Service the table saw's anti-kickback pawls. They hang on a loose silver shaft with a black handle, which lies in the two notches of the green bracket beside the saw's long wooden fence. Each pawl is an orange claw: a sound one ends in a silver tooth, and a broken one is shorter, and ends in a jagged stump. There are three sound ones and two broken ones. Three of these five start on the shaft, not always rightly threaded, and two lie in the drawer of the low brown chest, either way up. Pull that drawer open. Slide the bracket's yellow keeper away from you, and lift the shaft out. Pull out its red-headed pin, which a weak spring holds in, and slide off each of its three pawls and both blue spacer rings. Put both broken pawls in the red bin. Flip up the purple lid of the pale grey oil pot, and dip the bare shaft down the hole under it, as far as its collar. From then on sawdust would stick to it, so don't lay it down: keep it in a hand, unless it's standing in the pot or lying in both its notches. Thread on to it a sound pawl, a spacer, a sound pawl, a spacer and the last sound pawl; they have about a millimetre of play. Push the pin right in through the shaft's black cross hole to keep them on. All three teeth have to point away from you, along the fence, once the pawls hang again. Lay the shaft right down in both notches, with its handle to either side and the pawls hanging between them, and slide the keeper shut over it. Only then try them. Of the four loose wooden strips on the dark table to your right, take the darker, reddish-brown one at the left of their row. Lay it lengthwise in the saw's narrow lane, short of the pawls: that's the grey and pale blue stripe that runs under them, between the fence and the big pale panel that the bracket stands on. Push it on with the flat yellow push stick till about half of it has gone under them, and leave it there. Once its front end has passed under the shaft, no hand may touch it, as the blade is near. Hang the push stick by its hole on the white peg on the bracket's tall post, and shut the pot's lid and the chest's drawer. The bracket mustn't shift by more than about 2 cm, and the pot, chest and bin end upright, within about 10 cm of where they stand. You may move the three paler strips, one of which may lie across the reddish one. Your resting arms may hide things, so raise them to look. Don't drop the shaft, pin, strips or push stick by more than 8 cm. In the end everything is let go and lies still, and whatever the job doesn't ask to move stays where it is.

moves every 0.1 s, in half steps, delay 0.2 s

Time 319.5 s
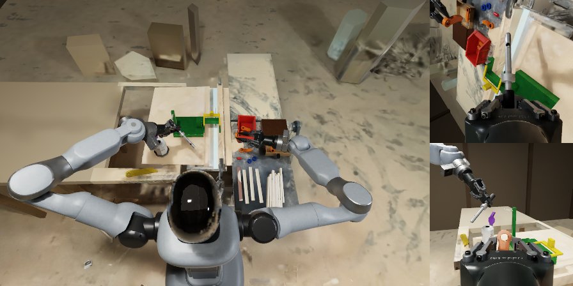C559 R534745408404512526526500596028e633706308 L465743414552569549436570468020e369662311

L587554517446474461490
L591562521446474461490
R494504504 L587564523450476463490
R486508505500500498490 L581564522456478468490
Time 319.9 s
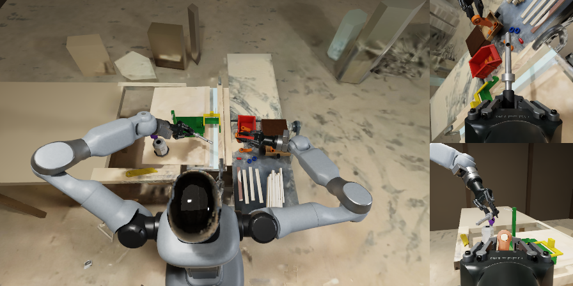C559 R534745408404512526526500596028e633706308 L483753415565569532467563430020e377664330

R478510505498500496490 L567552522465480474490
R474512503 L553540517471484478490
R480508497 L535522514483490485490e510538535
R490504495 L521514511490494491490
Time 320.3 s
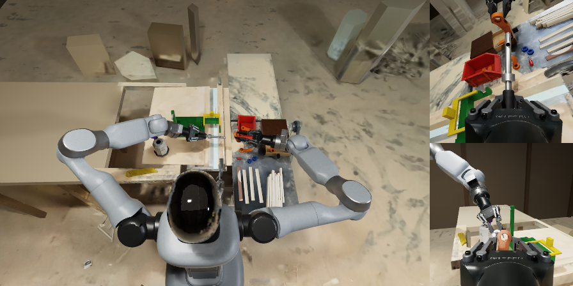C559 R532746410405513527528500596028e632705310 L498766418575562521490543410020e384673347

R496504496 L514500507496496496490
R496504496 L506496504
R496504496 L504492504
R496502496 L504492502
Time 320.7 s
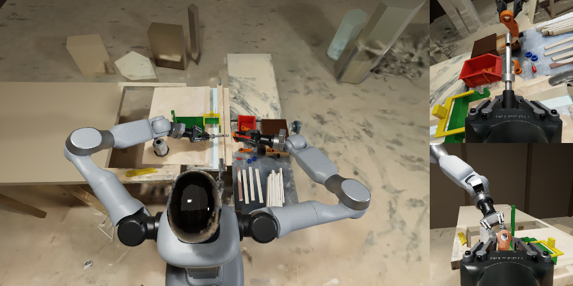C559 R530746410405514527527500596028e632705311 L502770419578559520496536407020e385677351

R496502496 L504494502
R498502498 L504494502
L504492502
L504494502
L504494502
L504494502
L504494502
L504494502
L504494502
L502496500
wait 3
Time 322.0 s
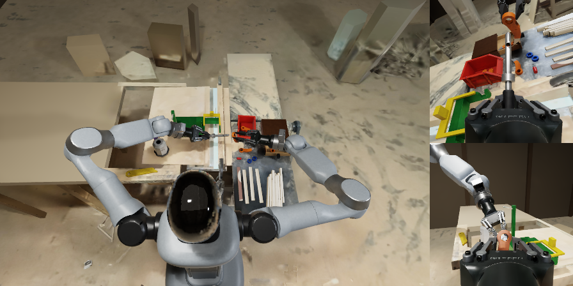C559 R530746410405514527527500596028e632705311 L502769420578559520496537407020e385677351

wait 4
R496506504498502494490
R490510505499502488490
R484506507499502488490
R481508509499502490490
R480508507
R478508507
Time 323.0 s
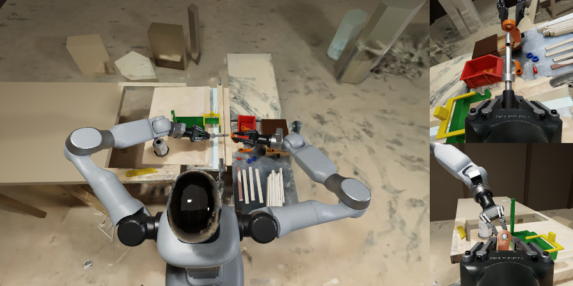C559 R528749411406521528528500596028e632704312 L502769420578559520496537407020e385677351

R470514506
R464518508
R451526509
R443530515
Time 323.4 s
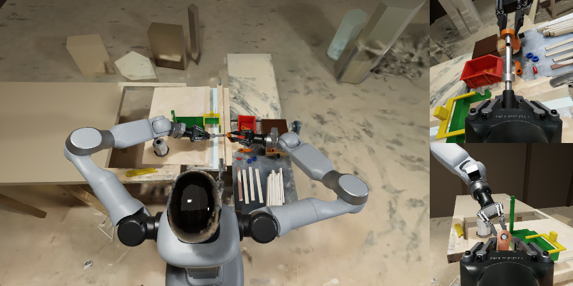C559 R524751413407523528529499596028e631703315 L502769420578559520496537407020e385677351

R441532513
R445528511
R464520508
R478512507
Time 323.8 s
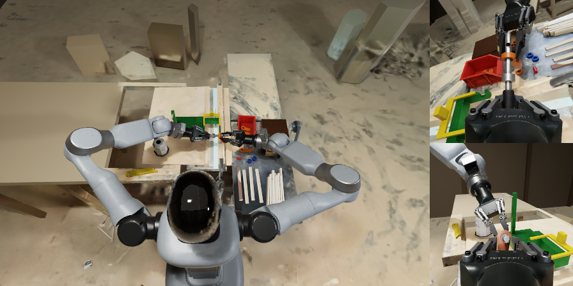C559 R512757415407523528529499596028e627702326 L502769420578559520496537407020e385677351

R490504505500500500514
R496500504500500500514
R500498502500500500512
hold
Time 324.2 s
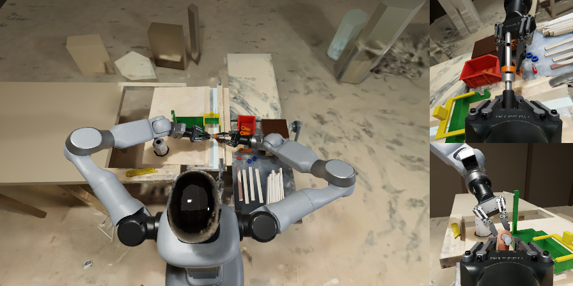C559 R508760416407523528528499596033e625702330 L502769420578559520496537407020e385677351

R502498504
R502498504
R502498504
R502498504
R502498504
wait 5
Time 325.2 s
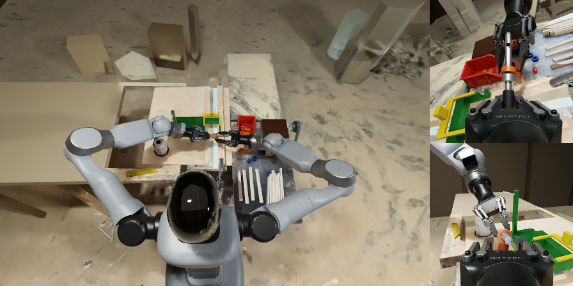C559 R508760416407523528528499596041e625702330 L502769420578559520496537407020e385677351

hold
R514492497
R528484494
R557468489
R575460480
R581474482500500494500
R575492484499498488500
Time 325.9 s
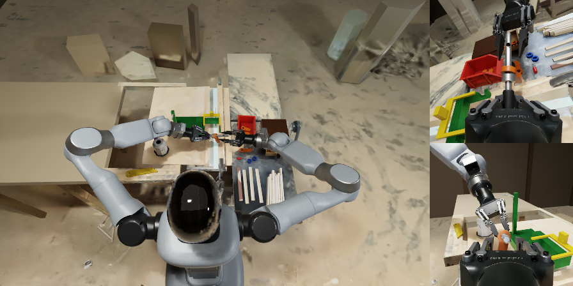C559 R515755414406523527528500596041e628702324 L502769420578559520496537407020e385677351

R579526488496496472500
R587554493494494458500
R597572491493492448500
R609582490491490441500
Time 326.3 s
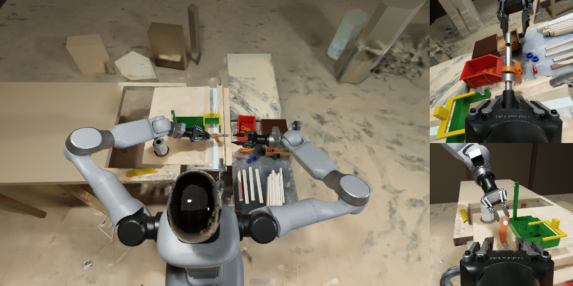C559 R531758410410538523524499597041e631702314 L502769420578559520496537407020e385677351

R609584488489488441500
R607582490489488441500
R599578489491490445500e489482525
R587570489493492452500e489486525
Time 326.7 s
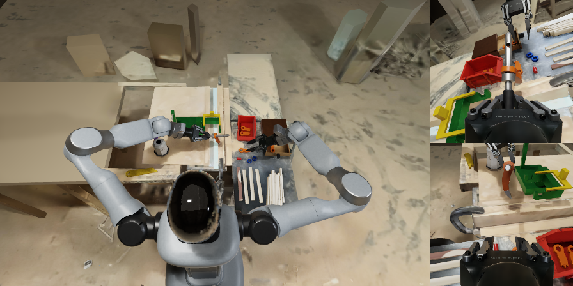C559 R552775407432573512514498599041e630698315 L502769420578559520496537407020e385677351

R567554490494492464500
R553544491494492470500
R536530496495496480500
R522518495497498488500
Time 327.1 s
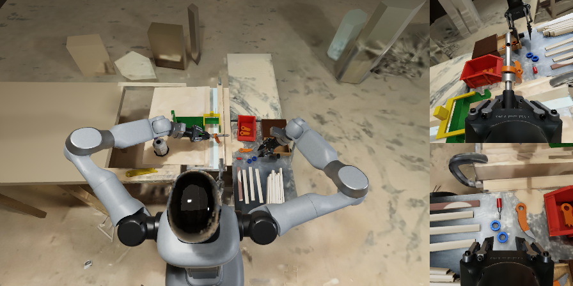C559 R569788405458591504507499600041e628694320 L502769420578559520496537407020e385677351

R514510497498500494500
R506504498
hold
hold
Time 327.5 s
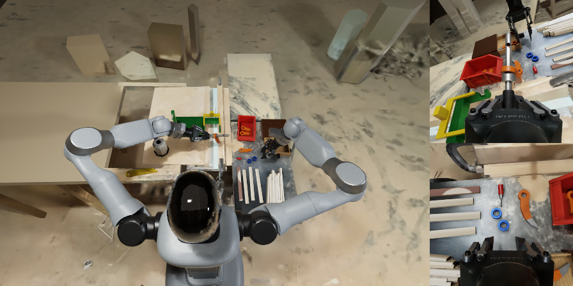C559 R572792404465594502506501600041e626693323 L502769420578559520496537407020e385677351

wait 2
R486510499
R468520498
R456536496
R456544496
R470538496
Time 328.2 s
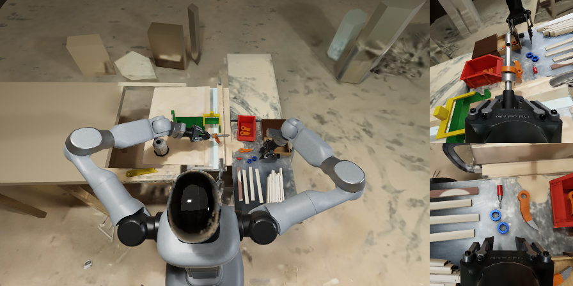C559 R570794405466594502507500600041e626693324 L502769420578559520496537407020e385677351

R482528495
R492514500500500500471
R494506500500500500471
R494500500502500502479
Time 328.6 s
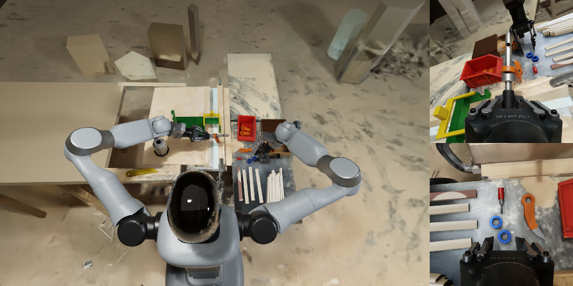C559 R565801404466594501506501600037e624694328 L502769420578559520496537407020e385677351

R496500500500500502486
R496500498500500502486
R496500498500498500486
hold
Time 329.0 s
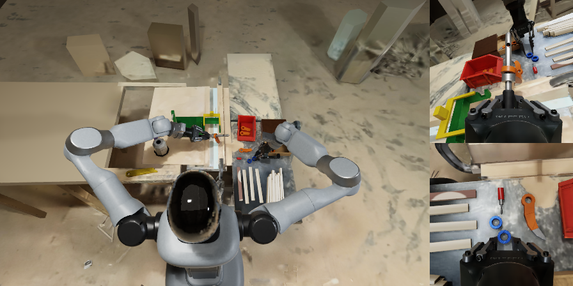C559 R565801404466594502506500600026e624694328 L502769420578559520496537407020e385677351

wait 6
R498486502
R500470502
R488434505503504512490
R478410507505506524490
R457402512508508542490
R441404517511510557490
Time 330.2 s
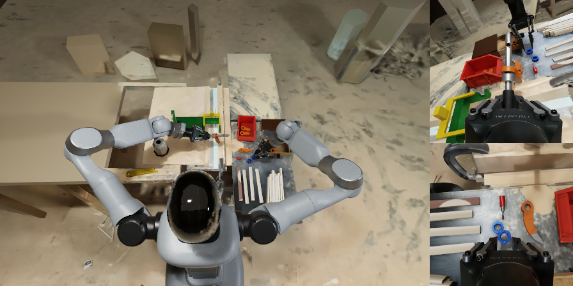C559 R563793404461592502507501600026e626693325 L502769420578559520496537407020e385677351

R441406517511514565490
R439406517510514567490
R441408517510514567490
R441410515511512565490
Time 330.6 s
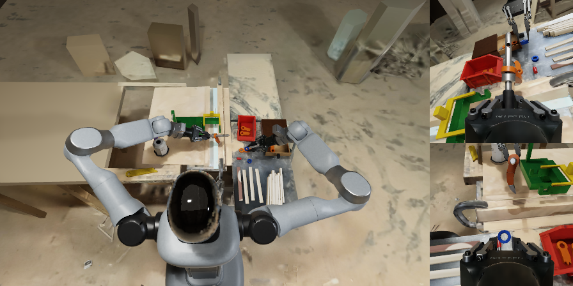C559 R549772406427568511513498599026e630699315 L502769420578559520496537407020e385677351

R449424511509510557490
R454436508505508548490
R462452506504506536490
R466466506503504526490
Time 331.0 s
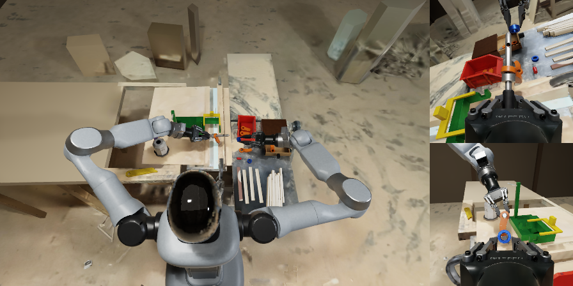C559 R537754409407528521522498598026e632704311 L502769420578559520496537407020e385677351

R470480506501502514490
R476494505
R488496503
R496498502
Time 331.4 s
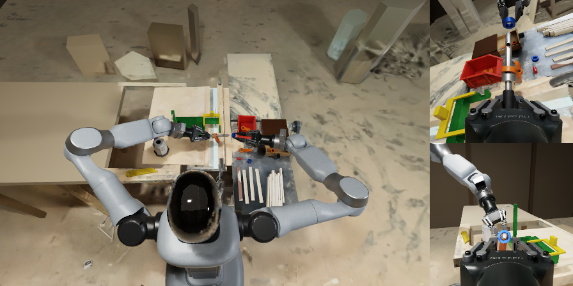C559 R531748410404513524524500597026e631706313 L502769420578559520496537407020e385677351

hold
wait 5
R494504504500502500490
R486510505
R476516503
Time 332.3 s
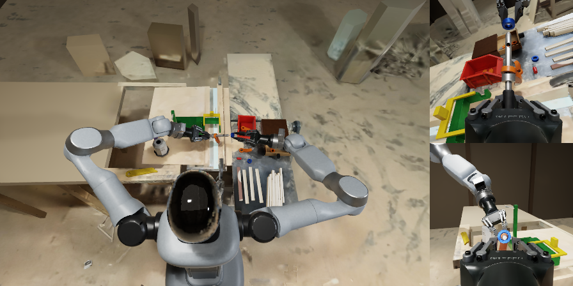C559 R530748411404513524525500597026e631705314 L502769420578559520496537407020e385677351

R474518505
R462526506
R449530509
R437534511
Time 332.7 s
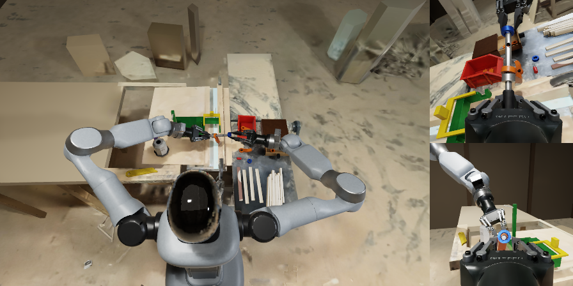C559 R525750413404513525525500597026e630705318 L502769420578559521497537407020e385677351

R435538513
R450530507
R470520504
R488510503500500498516
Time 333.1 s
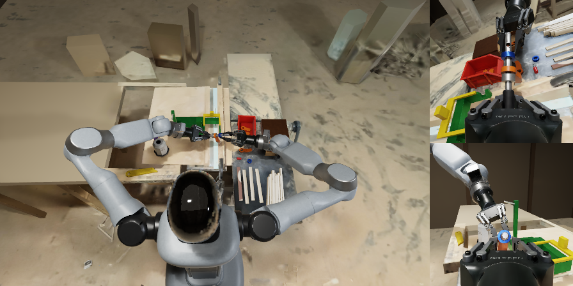C559 R513756415404513525525500597026e626705327 L502769420578559521497537407020e385677351

R496504502500500498516
R500502500500500498514
R500502500500500500505
hold
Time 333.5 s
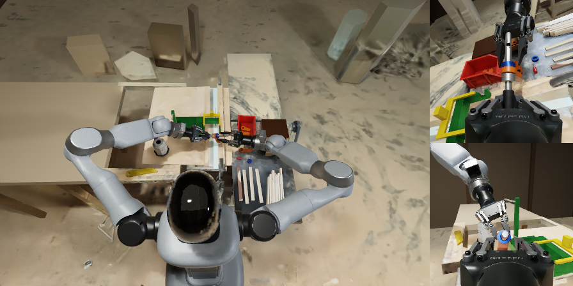C559 R510758416404513525525500597039e625705331 L502769420578559520496537407020e385677351

hold
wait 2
R518492497
R534484492
R565468487500502498500
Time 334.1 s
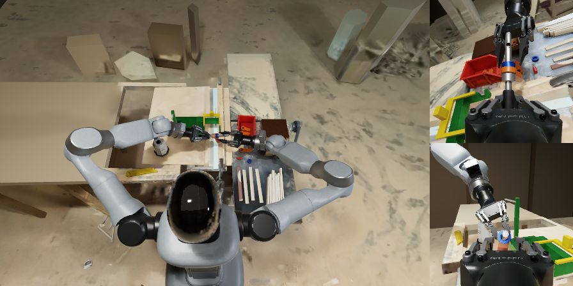C559 R511758415404513525525500597041e625705329 L502769420578559520496537407020e385677351

R583460482500500496500
R583480490509490486500
R576504500513482477500
R581528512520472463500
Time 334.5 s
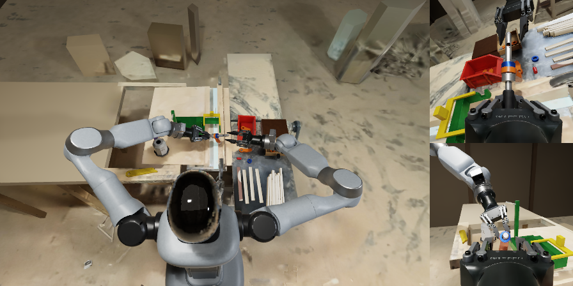C559 R523753412404516522522499597041e629704321 L502769420578559520496537407020e385677351

R589542519527464451500
R597546525531460446500
R599546525531458446500
R599548525529458445500
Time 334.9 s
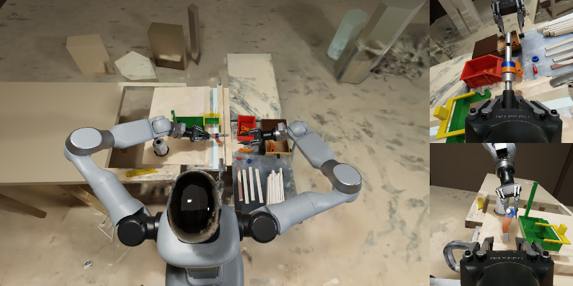C559 R539760411409541503495481598041e626700326 L502769420578559520497537407020e385677351

R599548523529458445500
R597546521529458445500
R597550517529456443500
R595548515529456445500
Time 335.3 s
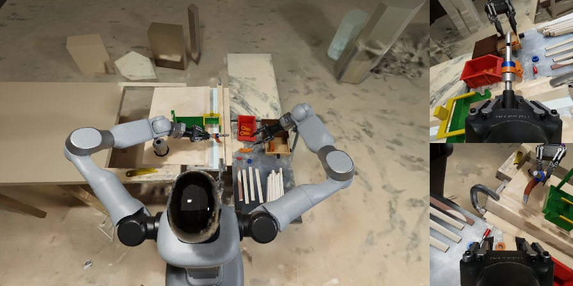C559 R559771415434574490455471584041e620694335 L502769420578559520497537407020e385677351

R591548513527456445500
R584546509525458449500
R572542508522460455500
R558534503518468465500
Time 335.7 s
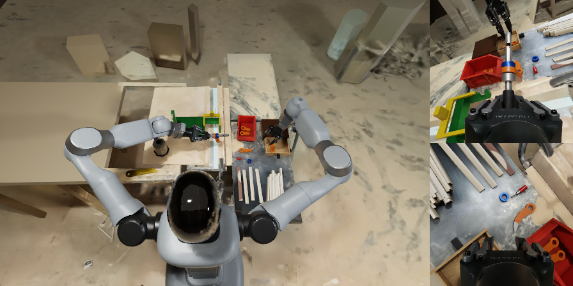C559 R580782418473596493421482559041e618690337 L502769420578559520497537407020e385677351

R540528502515474473500
R524520501509482482500
R514514497505488490500
R510506497502494494500
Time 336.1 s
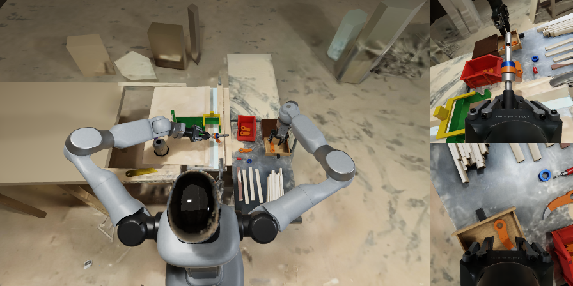C559 R592789420499600503408498539041e621693335 L502769420578559520497537407020e385677351

R504500498
hold
hold
hold
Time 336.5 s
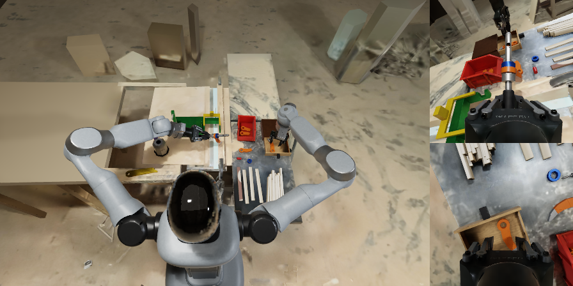C559 R593790419502600505406500535041e620692334 L502769420578559520497537407020e385677351

hold
Re504508496
Re504510496
Re504510496
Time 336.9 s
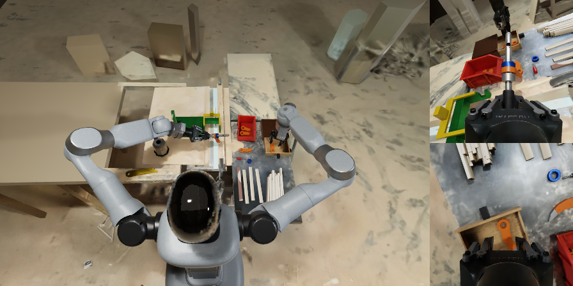C559 R593790419502600505406501535041e620690334 L502769420578559520497537407020e385677351

Re504510496
R499510490500500500495
R495520480500500500495
R495538474500500500495
R495550476
R497544484
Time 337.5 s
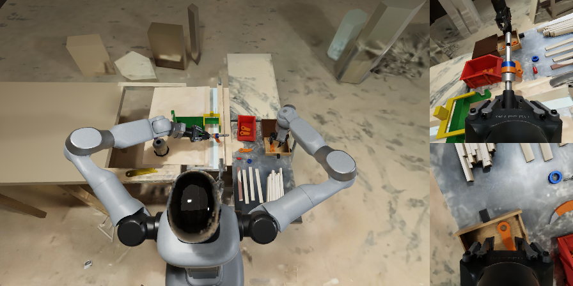C559 R593792418502600505406500535038e621691334 L502769420578559520497537407020e385677351

R498530492
R500514498500500500476
R500506498500500500476
R502502500500500500482e496490504
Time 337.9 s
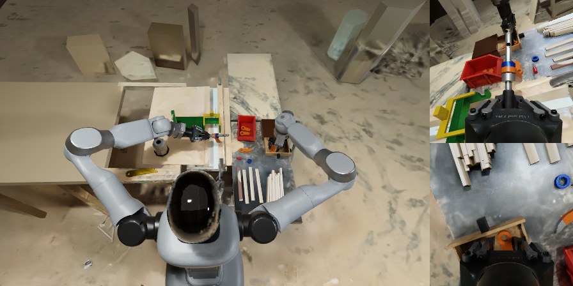C559 R592799415502600505406500535036e622694333 L502769420578559520497537407020e385677351

R502502500500500500484e496490504
R502502500500500500484
R502502498500500500484
hold
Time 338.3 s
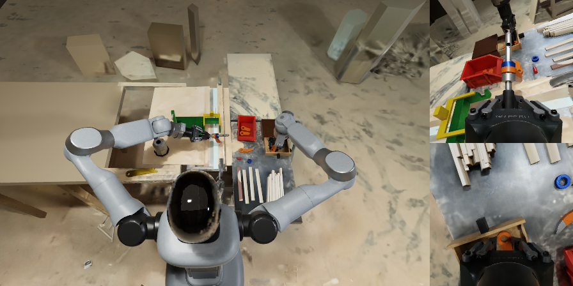C559 R592799415502600505406500535028e621692334 L502769420578559520497537407020e385677351

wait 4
R502496498500510498490
R502490498498518498490
R500488500498532500490
R500486506502542500490
R502490504502556500490
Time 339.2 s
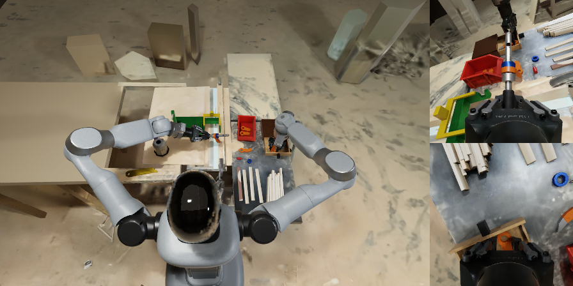C559 R592799415503600504410501544028e621692334 L502769420578559520497537407020e385677351

R498492502500566500490
R500492504500560500490
R500492504500550500490
R500484504500540500490
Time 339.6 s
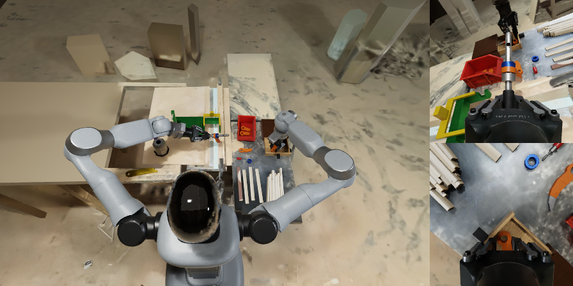C559 R592798415504600503433500574028e620691334 L502769420578559520497537407020e385677351

R496476504500532500490
R494446504500532500490
R492418506502534502490e493460490
R468412508503530514490e497460484
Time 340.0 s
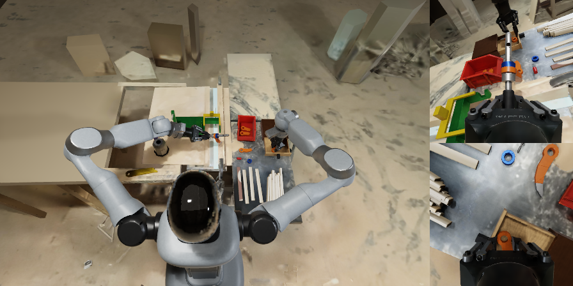C559 R593794415505600501461501592028e619689335 L502769420578559520497537407020e385677351

R454422504501526524490
R420428496500526542490
R394424496503526558490
R382420494505526562490
